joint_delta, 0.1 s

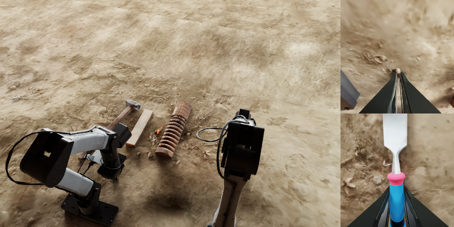R joints 3 111 70 -37 0 1, 384 -207 328, 19 1 -98, 4 -100 -1, 28. L joints -10 68 27 -48 0 -94, 148 203 325, 1 0 -100, 99 -11 1, 9. Camera -373 -202 1334, 65 23 -72, 33 -94 0

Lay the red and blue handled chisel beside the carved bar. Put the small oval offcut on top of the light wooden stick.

R500498502496499496472 L500500500500500500495
